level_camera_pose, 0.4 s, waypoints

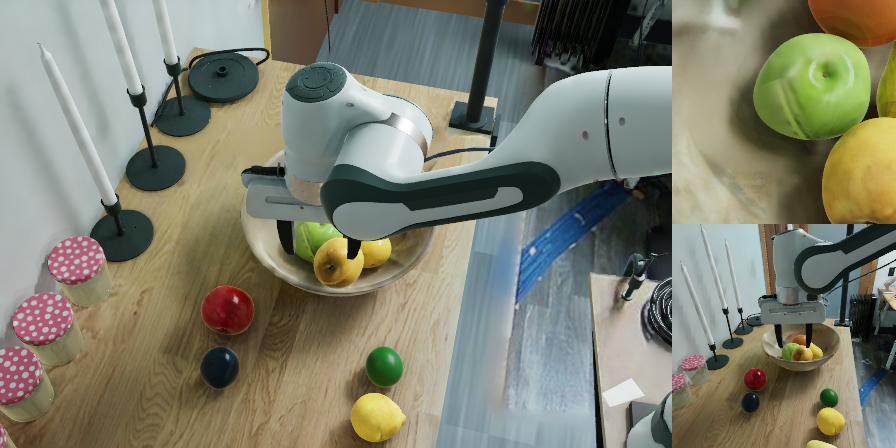R -27 931 641, 0 100 0, 100 0 -9, 79. Camera 1087, 0 80 59, 100 0 0
R493733410500600500600500491079

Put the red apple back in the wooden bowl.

R481729406500600499584500554080
